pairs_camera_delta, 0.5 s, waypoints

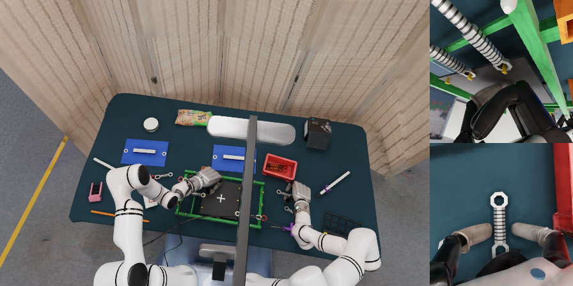R 333 238 1232, -34 32 89, 38 -82 44, 23, tips 14 95 117, 4 120 150, -8 77 94, -25 82 78, -43 75 77. L -4 215 1181, 36 80 48, 66 -58 48, 0, tips 13 98 104, 43 105 136, 34 76 79, 51 74 70, 61 80 51. Camera 1205, 2 -46 -89

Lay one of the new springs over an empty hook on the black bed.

R: position x=-2 y=+3 z=+7 grip=-23 thumb thumb_x=+0 thumb_y=+1 thumb_z=-4 index index_x=+0 index_y=-6 index_z=-2 | L: position x=+0 y=+0 z=+0 rotation rx=-0.1 ry=+0.0 rz=+0.0 grip=-1 thumb thumb_x=+0 thumb_y=+0 thumb_z=+0 index index_x=+0 index_y=-1 index_z=+0
